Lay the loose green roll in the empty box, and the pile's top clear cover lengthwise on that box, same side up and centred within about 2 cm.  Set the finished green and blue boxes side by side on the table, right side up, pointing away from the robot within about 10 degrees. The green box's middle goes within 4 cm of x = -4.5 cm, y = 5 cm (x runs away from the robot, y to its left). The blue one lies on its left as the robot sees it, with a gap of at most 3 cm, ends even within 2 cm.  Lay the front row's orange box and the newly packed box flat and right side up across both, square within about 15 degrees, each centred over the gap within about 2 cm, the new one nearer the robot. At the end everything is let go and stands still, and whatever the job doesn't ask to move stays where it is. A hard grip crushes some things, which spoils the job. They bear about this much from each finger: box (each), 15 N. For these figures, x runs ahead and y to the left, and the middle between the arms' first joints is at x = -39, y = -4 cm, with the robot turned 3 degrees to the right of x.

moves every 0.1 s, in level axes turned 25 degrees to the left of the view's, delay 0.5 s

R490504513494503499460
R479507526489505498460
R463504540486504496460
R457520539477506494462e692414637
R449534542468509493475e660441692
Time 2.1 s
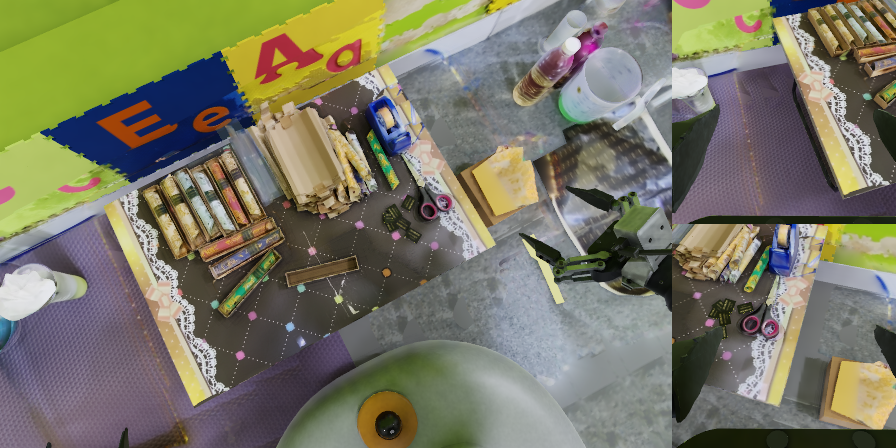C566 R584642299472558576595503532093e580606156 L420640296517557580597503478093e421588146

R448546543461511490485e614468726
R460560539454513483495e567485736
R477570537450513476500e528482735
R495576535449512471500e496485712
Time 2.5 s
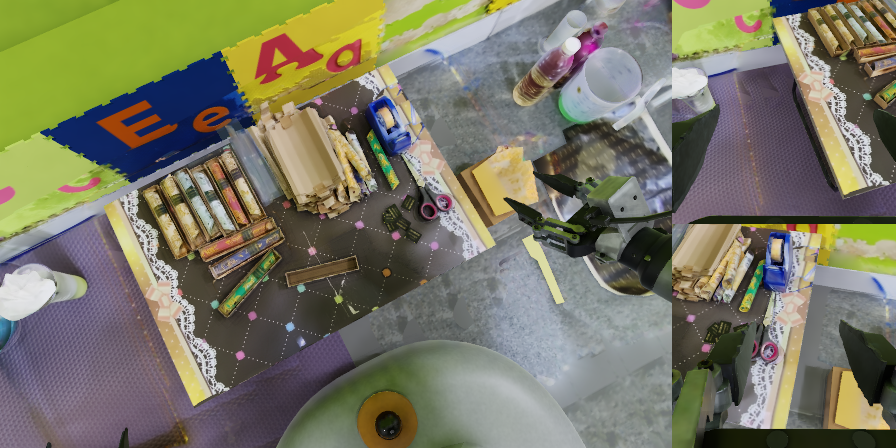C566 R580639310477561575596505526049e604601166 L420640296517557580597503478093e421588146

R505576536451511469500e472485691
R513569535461507471500e468482652
R513558534472504476500e469482613
R513541530486502484500e479483568
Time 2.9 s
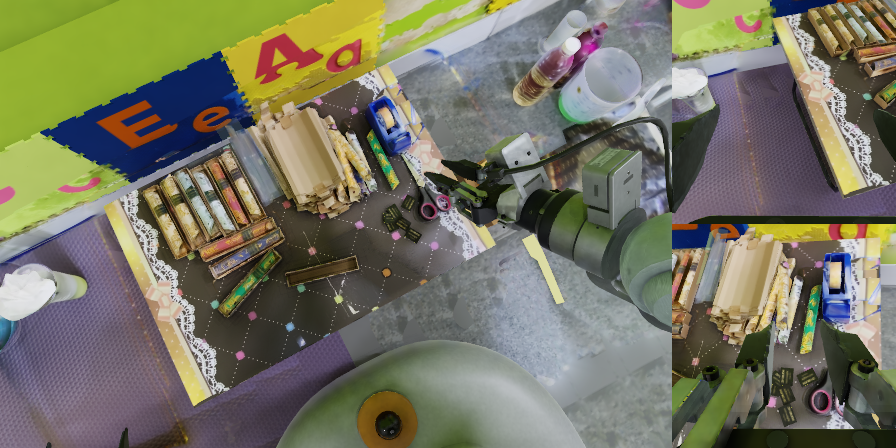C566 R553643329471572564596524516029e628602211 L420640296517557580597503478093e421588146

R509527519497501494500
R504514505
R501506500e500497503
R499502499e501496503
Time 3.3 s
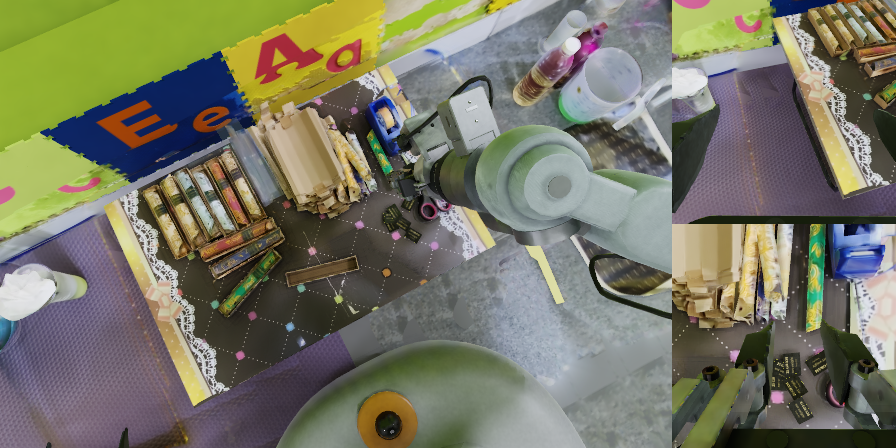C566 R551664336490594533599510503029e626604247 L420640296517557580597503478093e421588146

hold
hold
hold
hold
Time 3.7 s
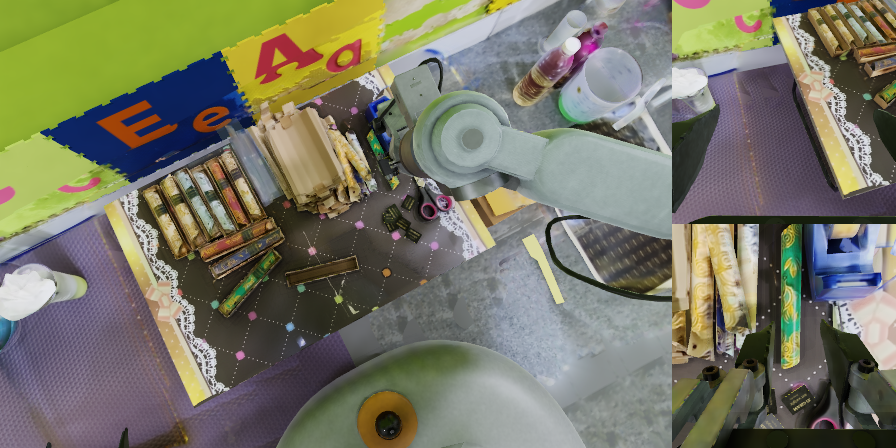C566 R553673343499596526600501501029e621600262 L420640296517557580597503478093e421588146

R500508503
R500516506
R499519505e499494509
R498518501e501489510
R502511503
R503509503
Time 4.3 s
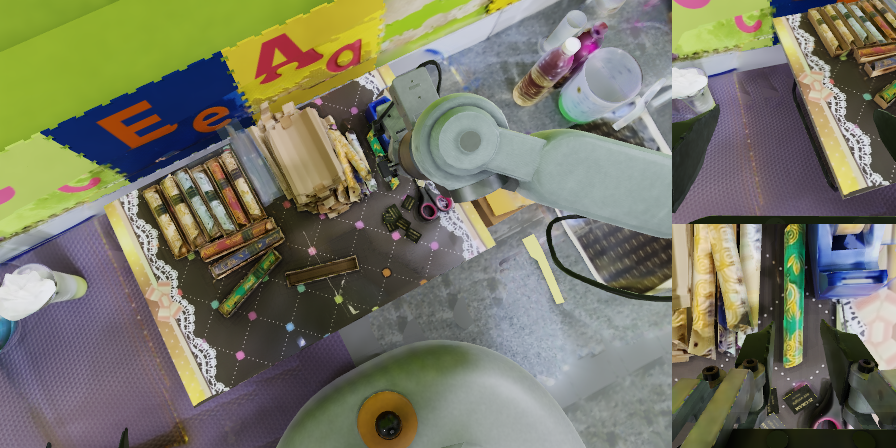C566 R553674343499596527600501501029e621599263 L420640296517557580597503478093e421588146

R501505501e501493506
R499502500e501492506
hold
hold
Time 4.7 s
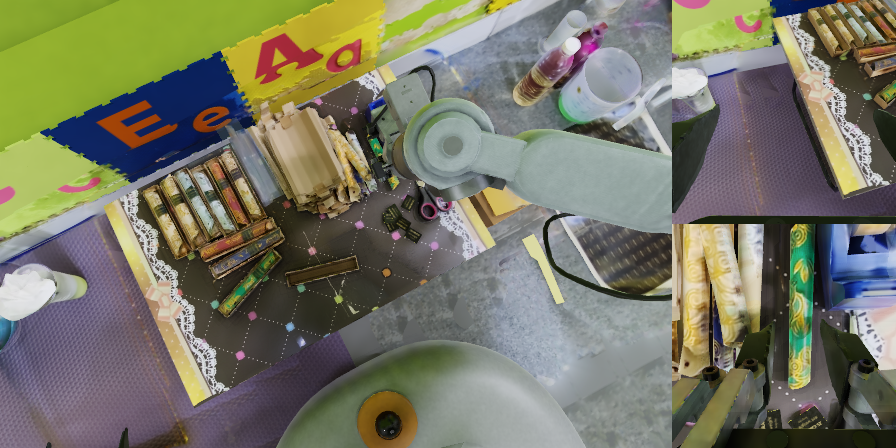C566 R552680345499596526600501501029e621598265 L420640296517557580597503478093e421588146

hold
hold
R500501500500501500495
R500500500500501500495
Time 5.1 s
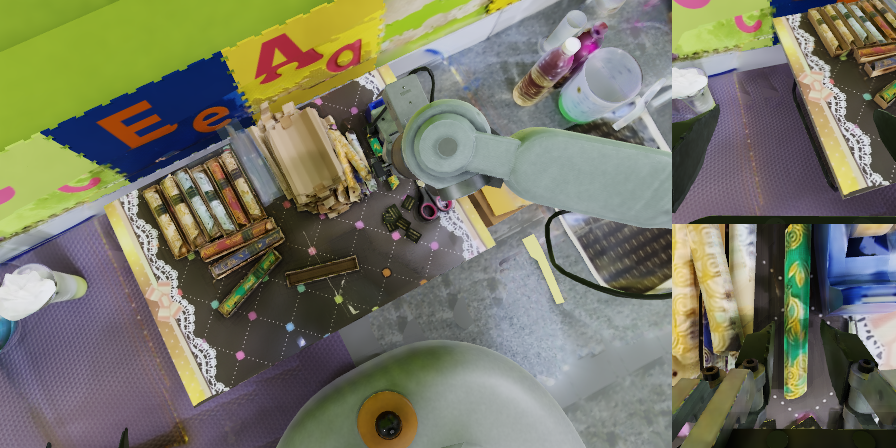C566 R553682345499596526600501501029e621596267 L420640296517557580597503478093e421588146

R500500499500500500494
R500500500500500500494
R500500500500500500494
R500500500500500500494
R499500500500500500494
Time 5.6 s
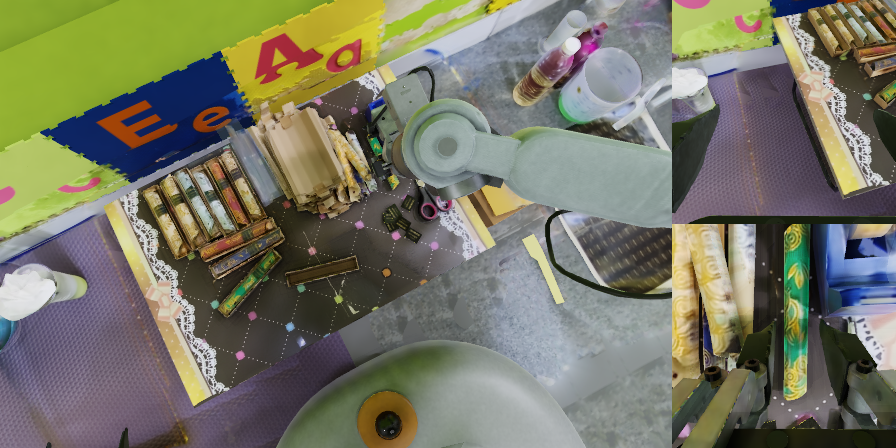C566 R553682345499596526600501500027e621596267 L420640296517557580597503478093e421588146

R499500500500500500494
R500500500500500500494
R500500500500500500494
R500500500500500500495
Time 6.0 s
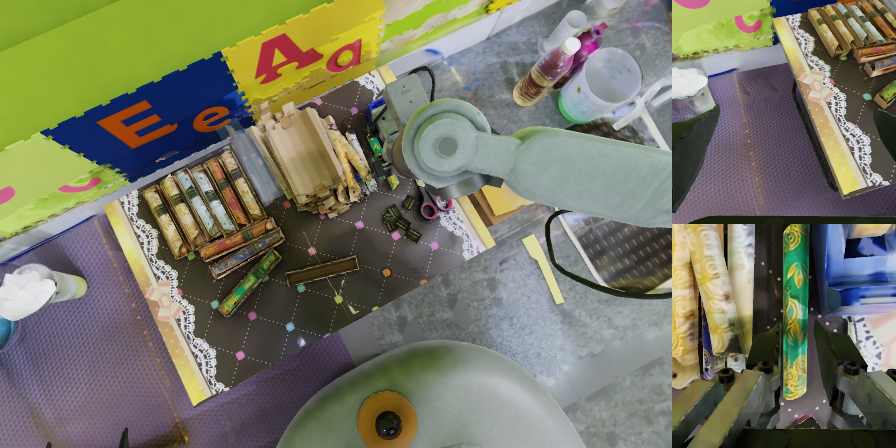C566 R553682345499596526600501500020e621596267 L420640296517557580597503478093e421588146

R500500500500500500495
R500500500500500500495
R500500500500500500495
R500500500500500500495
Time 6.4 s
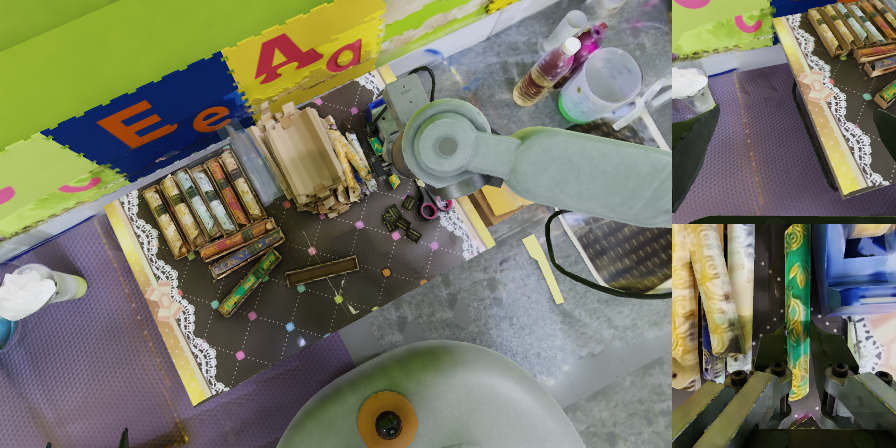C566 R553682345499596526600501500013e621596267 L420640296517557580597503478093e421588146

R500500500500500500495
R500494498500500500507
R500488496
R500478496e509480506
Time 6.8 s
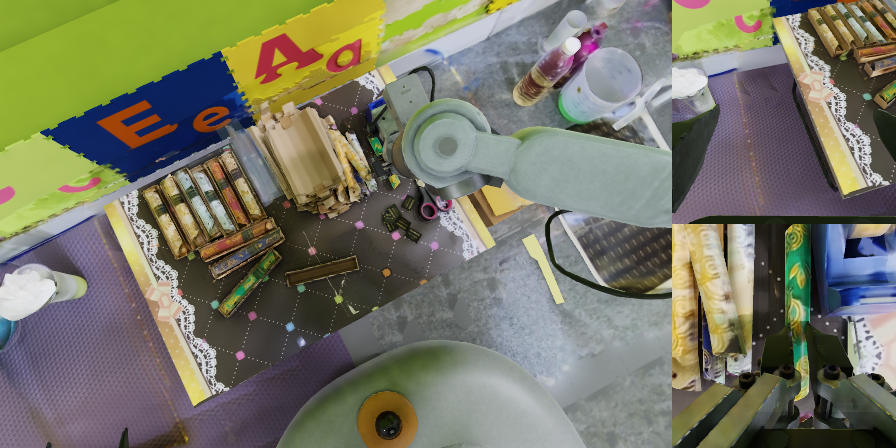C566 R553682345499596526600501500009e621596267 L420640296517557580597503478093e421588146

R500472496e511474508
R501480498
R500493499
hold
hold
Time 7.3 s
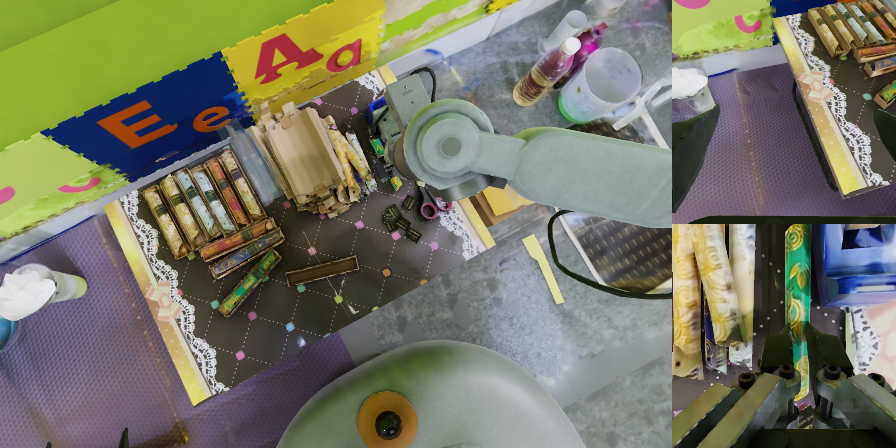C566 R553680344499597525600501500009e622594267 L420640296517557580597503478093e421588146

hold
R496490496500498500500
R491481493500495500500
R480480491501484500500
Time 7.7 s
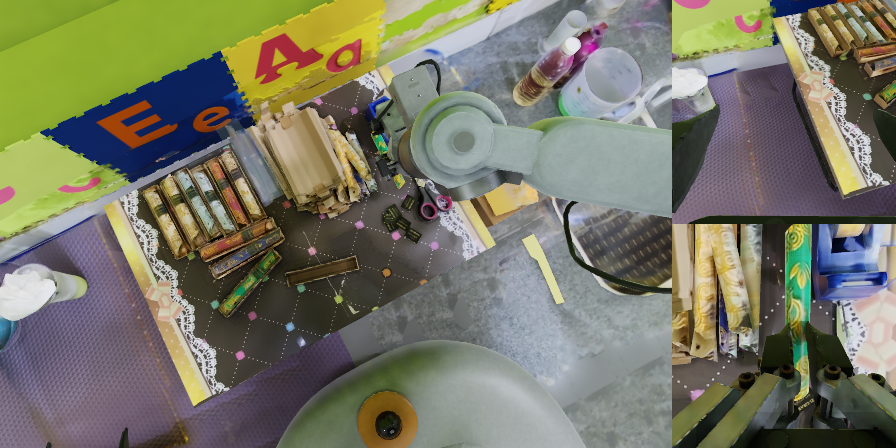C566 R553674343499596526600501500009e625589268 L420640296517557580597503478093e421588146

R473485490501475500500e503479511
R464491486500469500500e501440532
R461493485500465499500
R462495485501461498500e476409548
R462498484500461498500e465422543
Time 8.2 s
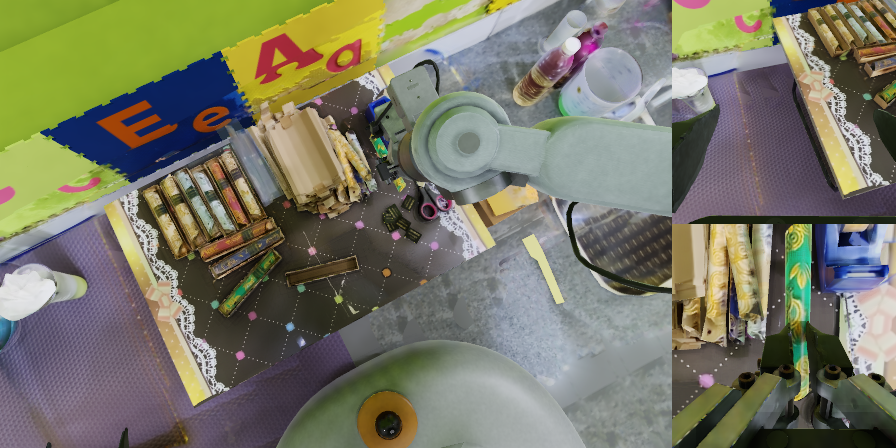C566 R551669341498597526600500507009e625585270 L420640296517557580597503478093e421588146

R465500484500462497500
R464502484501463498500
R467504482501467499500
R471507480500470499500e464478520
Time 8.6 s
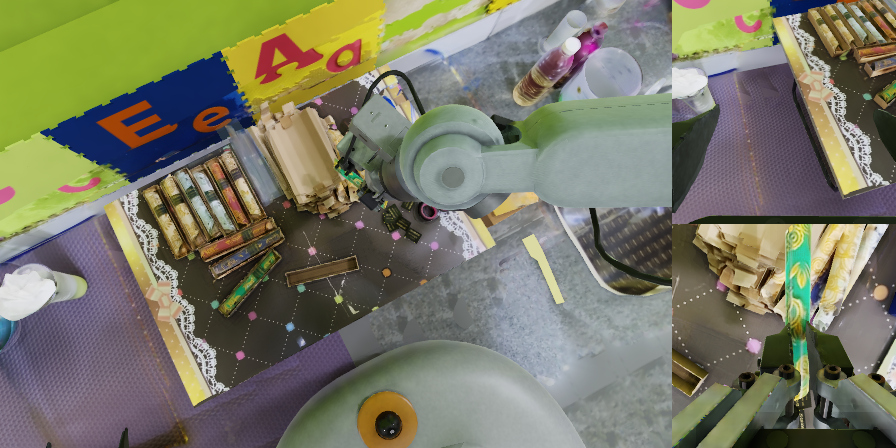C566 R532666334483596521583502556009e621563282 L420640296517557580597503478093e421588146

R481507482499477499500e467477516
R491507486500482499500
R498505493500492499500
R499502497e493494503
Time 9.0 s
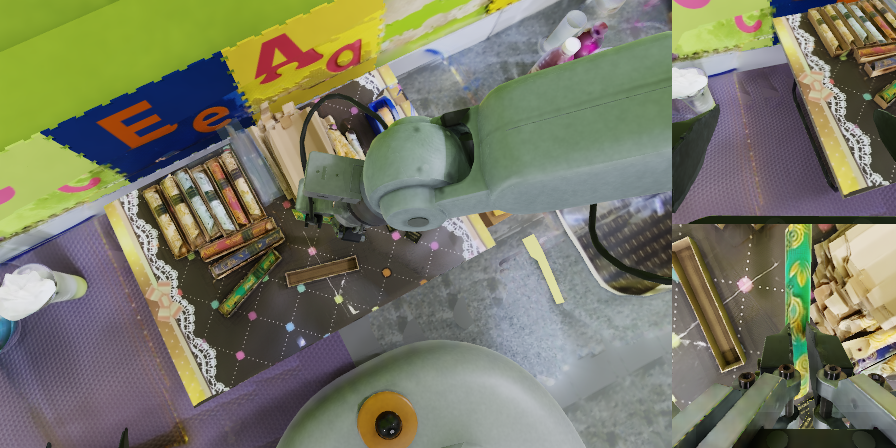C566 R518666327476596512548501588009e609545293 L420640296517557580597503478093e421588146

Re495495501
hold
hold
hold
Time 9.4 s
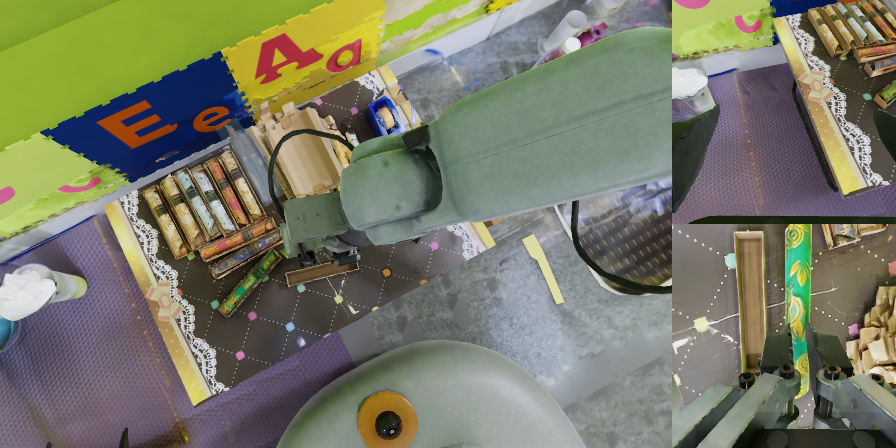C566 R511668320474596504519501598009e600539299 L420640296517557580597503478093e421588146

R497503491
R495505480
R493513473e488499506
R494519477e481499508
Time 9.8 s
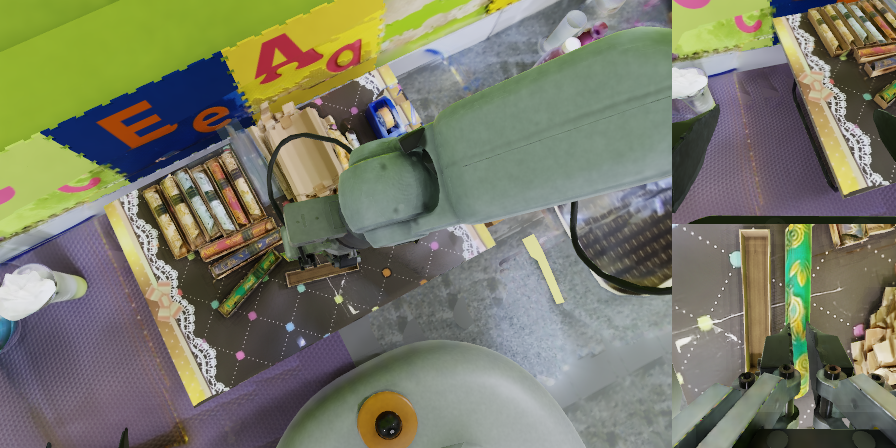C566 R511669320474597504519501598009e598538299 L420640296517557580597503478093e421588146

R499519488
R501516495
R500514497e484497506
R500511499e481492506
R502505501
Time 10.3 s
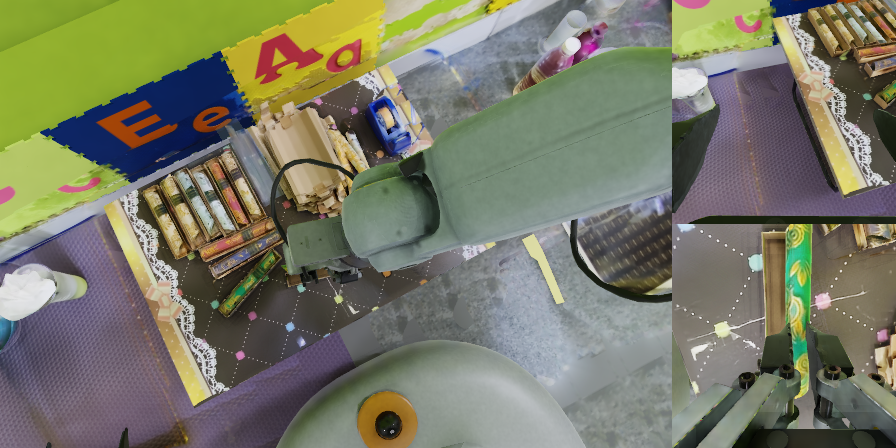C566 R509672314474596505519501598009e596539300 L420640296517557580597503478093e421588146

R502501502
hold
hold
hold
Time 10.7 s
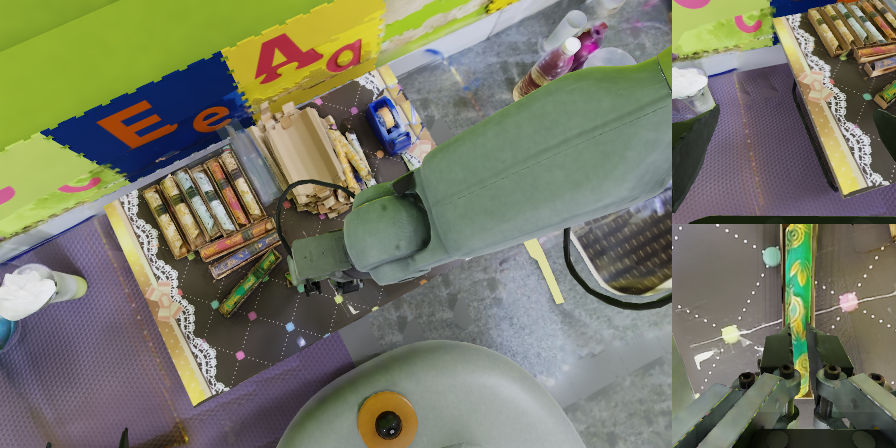C566 R508678311474596504519501598009e591539302 L420640296517557580597503478093e421588146

hold
R500500500500499500520 L514505506497505502460
R500500500500499500520 L528510513494511505460
R500490500500500500515 L543511520492516507460
R500481500500501500505e497478496 L549514522490518508469e427499559
R510465499501504501500e510465488 L552514523490519508481e413483581
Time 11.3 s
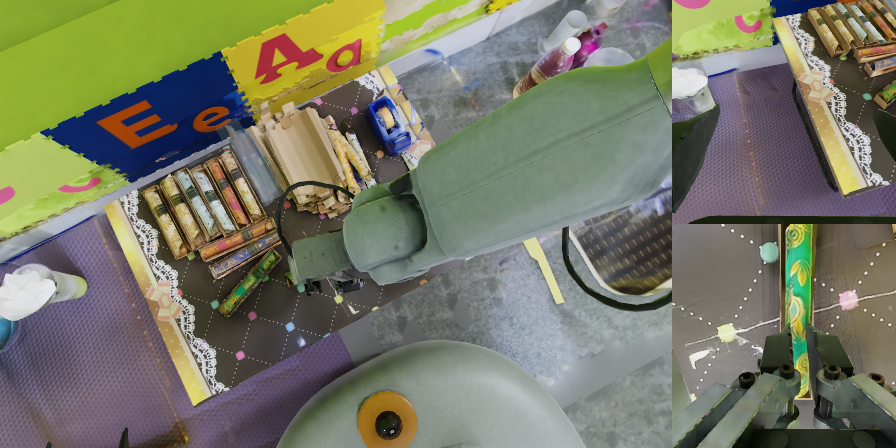C566 R509679312474597504519501598009e588538303 L420640296517557580597503478093e420588147

R521456499501505501500 L552517522489520509490
R537458498501507502500 L549520521489520509500
R548465498501508502500 L545522520489520510500
R557474496500508502500 L540525520489519510500e479457628
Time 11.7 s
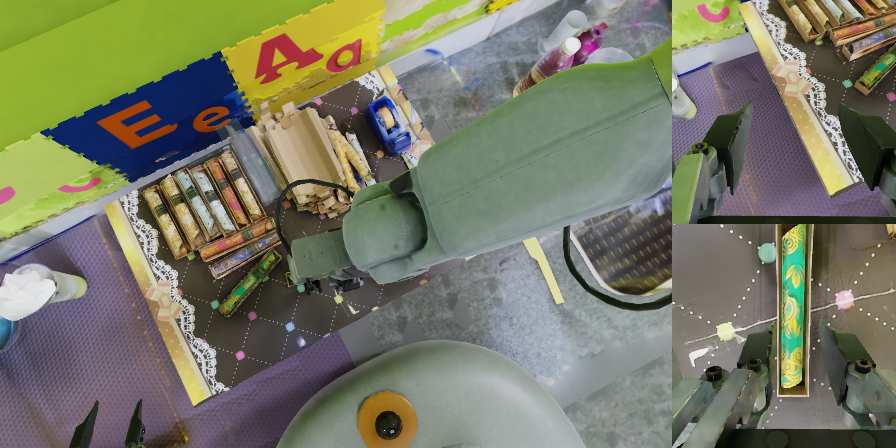C566 R509675313474597504520501598028e590533301 L434645303525568569591507460045e400587165

R534486496500504501500e523480474 L526520514491513508500e490464597
R536488497500505501500e521482472 L528526519489516513500e501452623
R549485497501506501500 L529538524486520517500e517438648
R562483499501509501500 L532549529484525520500e536435665
